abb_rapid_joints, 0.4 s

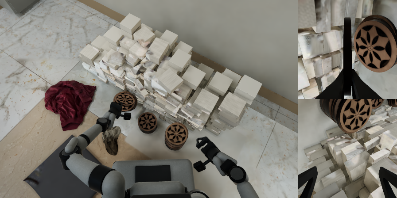R joints -99 126 -115 -140 -50 -21 -27, 229 -254 381, 55 17 -81, 55 66 51, 88. L joints -46 47 -74 -79 -22 3 5, 543 197 196, 75 -34 -57, -52 23 -82, 9. Camera 44 42 1382, 41 -2 -91, -2 -100 1
T_ROB_R: MoveAbsJ [-99.1,125.5,-115.0,-140.5,-49.9,-20.9,-27.2], vmax, fine, tool0;
T_ROB_R: g_MoveTo 88.4;
T_ROB_L: MoveAbsJ [-45.9,46.8,-74.2,-79.0,-22.3,3.4,4.8], vmax, fine, tool0;
T_ROB_L: g_MoveTo 9.1;

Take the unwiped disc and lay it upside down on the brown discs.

T_ROB_R: MoveAbsJ [-101.9,126.5,-115.9,-139.1,-48.2,-22.2,-28.4], vmax, fine, tool0;
T_ROB_R: g_MoveTo 90.0;
T_ROB_L: MoveAbsJ [-40.2,46.8,-68.5,-79.9,-25.7,5.4,6.7], vmax, fine, tool0;
T_ROB_L: g_MoveTo 0.0;
